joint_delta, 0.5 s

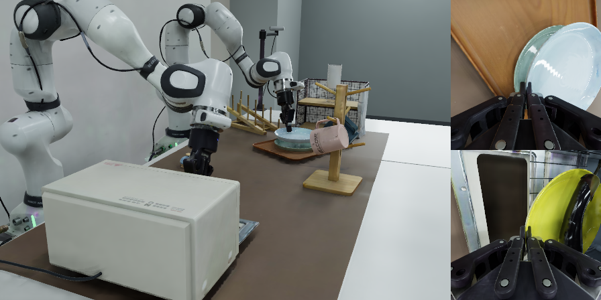R joints 7 2 -2 -123 -32 119 26, 532 -456 112, 0 -46 -89, -2 -89 46, 5. L joints -21 -2 24 -139 -40 143 3, 525 456 61, 25 -35 -90, 54 -72 43, 5. Camera 999 -1325 537, -38 87 -30, 92 40 0

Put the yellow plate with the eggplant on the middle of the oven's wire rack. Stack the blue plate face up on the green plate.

R502516497494493519514495 L493523497500492517504495
